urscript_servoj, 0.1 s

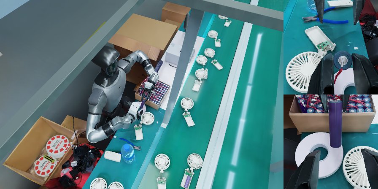R joints -27 -54 28 -40 43 43 38, 176 -5 149, 1 85 -53, 100 -4 -4, 42. L joints -7 75 -21 -23 -47 0 -55, 174 70 151, -2 -92 -38, -100 0 4, 18. Camera 433 -469 1128, -25 49 -84, 89 45 0
servoj([-0.4658, -0.9445, 0.4842, -0.7023, 0.7434, 0.7440, 0.6583]) # right
rq_move(123) # right
servoj([-0.1174, 1.3018, -0.3682, -0.4020, -0.8232, -0.0034, -0.9642]) # left
rq_move(199) # left

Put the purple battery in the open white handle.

servoj([-0.5073, -0.9241, 0.5083, -0.6927, 0.7288, 0.7481, 0.6662]) # right
rq_move(125) # right
servoj([-0.1443, 1.2867, -0.3692, -0.4155, -0.8219, 0.0059, -0.9486]) # left
rq_move(255) # left
